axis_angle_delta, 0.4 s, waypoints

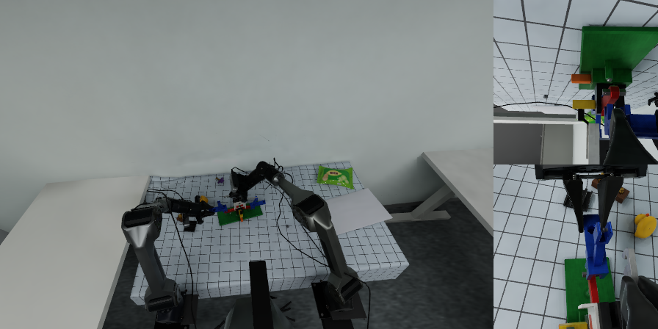R 399 76 194, -5 69 -72, 99 12 5, 4. L 369 186 105, 18 -75 -64, 98 22 2, 24. Camera -113 7 984, 66 -1 -75, -5 -100 -3

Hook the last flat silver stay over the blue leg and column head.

right position: -0.8 0.8 0.4; rotation: 0.44 0.42 0.80 3.2; gripper: 0.0
left position: 0.0 0.0 0.0; rotation: -0.23 0.50 0.84 0.1; gripper: 0.0
